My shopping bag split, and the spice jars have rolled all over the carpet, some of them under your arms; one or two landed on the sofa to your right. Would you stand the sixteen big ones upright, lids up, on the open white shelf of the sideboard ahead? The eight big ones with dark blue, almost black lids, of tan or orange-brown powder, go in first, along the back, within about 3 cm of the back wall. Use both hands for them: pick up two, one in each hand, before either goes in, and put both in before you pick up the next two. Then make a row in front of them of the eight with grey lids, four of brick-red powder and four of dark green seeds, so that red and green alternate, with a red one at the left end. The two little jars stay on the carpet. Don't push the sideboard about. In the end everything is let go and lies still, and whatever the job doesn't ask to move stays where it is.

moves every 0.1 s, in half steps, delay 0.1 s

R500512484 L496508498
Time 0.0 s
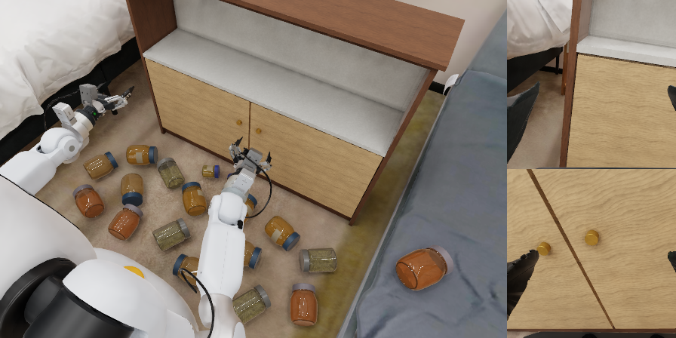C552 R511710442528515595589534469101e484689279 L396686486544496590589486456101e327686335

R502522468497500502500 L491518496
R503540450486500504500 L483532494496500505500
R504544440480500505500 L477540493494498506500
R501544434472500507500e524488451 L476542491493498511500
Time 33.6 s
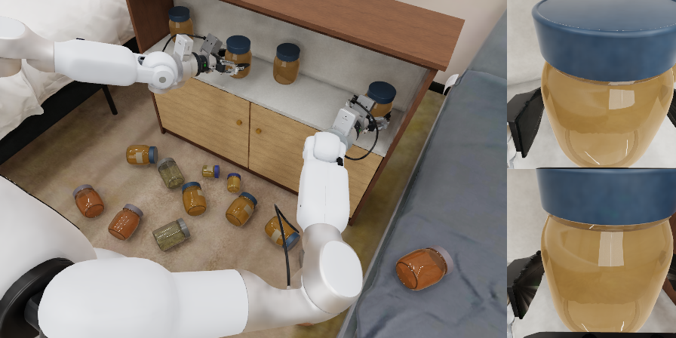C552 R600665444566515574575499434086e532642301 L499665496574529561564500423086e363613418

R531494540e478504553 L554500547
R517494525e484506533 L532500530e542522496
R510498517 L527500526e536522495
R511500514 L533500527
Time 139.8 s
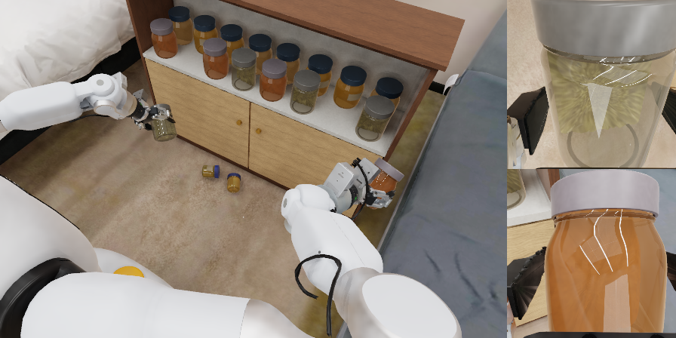C552 R588673380575538554560495421087e541594266 L429718468540582540589455504080e321650393

R467494538517490485490 L505442516526510501490
R468500536512490488490 L507452512521508499490
R468504533512490488490 L507452512521508499490
R468494540517488485490e506536529 L507440519529508501490
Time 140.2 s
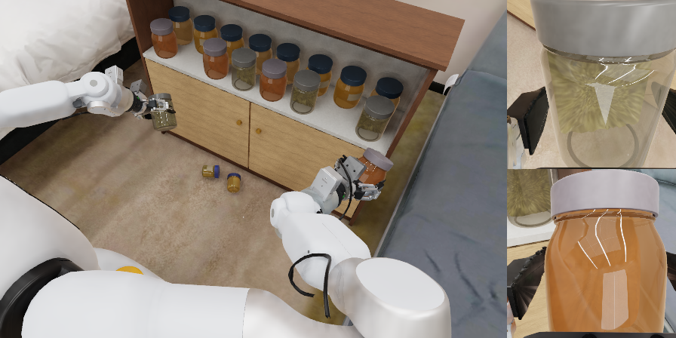C552 R582669387575523563565498424087e541597272 L430708472543575551589455491080e318648393

R471500534512490488490e505540516 L506450515522506501490
R472506528513492490490 L510450513520508502490
R469500535518490487490 L508440521528508504490
R470500532513490490490 L509450515522506501490e495502496
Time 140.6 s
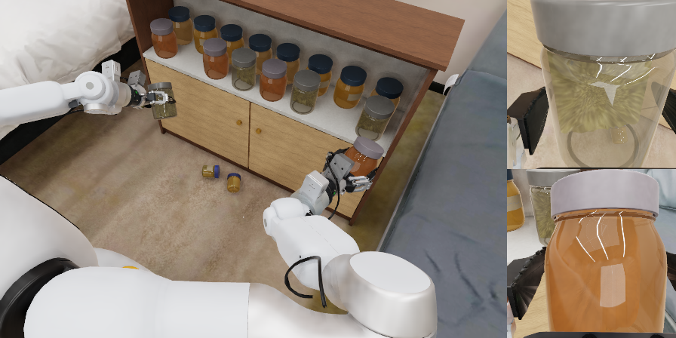C552 R577666395571506570570500429087e542604277 L432696476544565562589460478080e316646392

R469500535512490488490e500552516 L511452514522506501490e498504497
R466490541519490484490e499566514 L510442520527506502490
R478508525513494490490 L509452515522504501490
R475516524511492491490 L510450517523502503490
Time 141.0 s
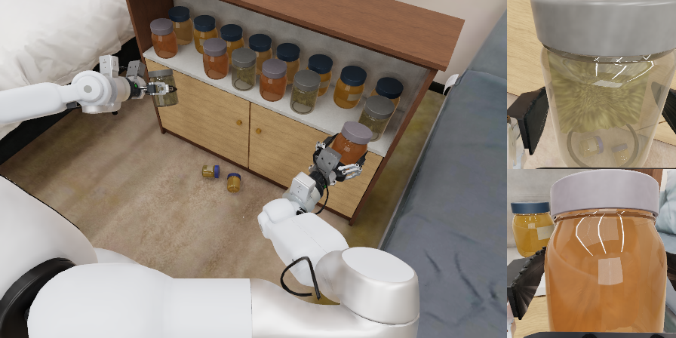C552 R571663402566492575575500434087e542612282 L434685479546554570588465469080e316645392

R467496538517488485490 L511442522527504507490
R469496535513490490490e492560507 L512450516521504504490
R474506530513492490490 L512450516521502504490
R468500536517490485490 L512440523529502506490
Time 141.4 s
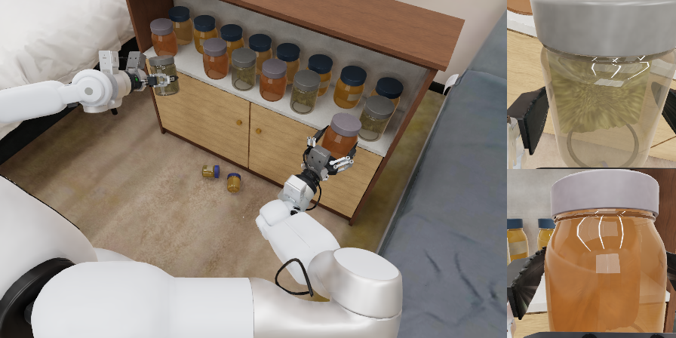C552 R564658409558476578580499440087e541621285 L436675483546544577589475462080e317645394

R476508526512494493490 L512456516520502502490
R479514531506496499490 L513468522517502501490
R477502547506496494490e481552523 L517464536525500506490
R482492567507496496490e479552531 L522468552527498507490e535522512
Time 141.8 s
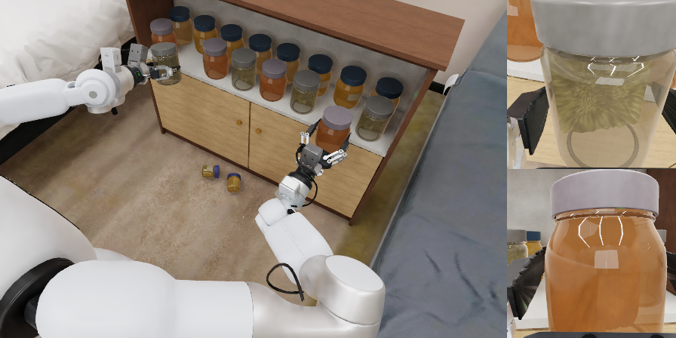C552 R559657417553466578582498443087e538632288 L439666489546531583589485457080e320646395

R496504568 L528482558527500507490
R511510566 L527500561522498506490
R518504569e478538537 L523506563519496505490
R527498568e474544534 L528510563514498503490
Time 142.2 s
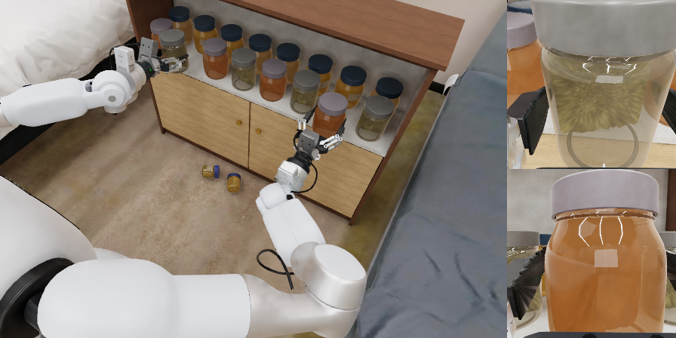C552 R561657431552465578583498444087e534639295 L445663500545518588589497455080e328649398

R536512556 L525512562509498504490
R522518533 L513506541505498501490
R513508530e480530514 L511502533
R515504533e478536513 L511504533
